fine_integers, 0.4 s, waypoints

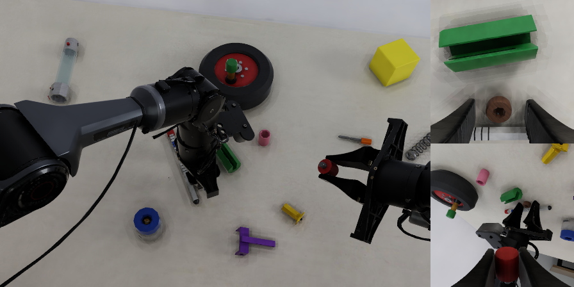R 293 -192 171, 39 69 -61, -91 23 -33, 21. L 339 16 13, -3 -1 -100, -88 -47 3, 44. Camera 10 -61 722, 48 7 -87, 14 -99 0
29316,-19189,17138,-15174,16533,3377,2072,33949,1559,1304,26755,-16074,-269,4387

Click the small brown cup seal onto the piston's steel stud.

29287,-19199,17120,-15160,16558,3394,0,34287,1650,1561,26867,-15775,58,0
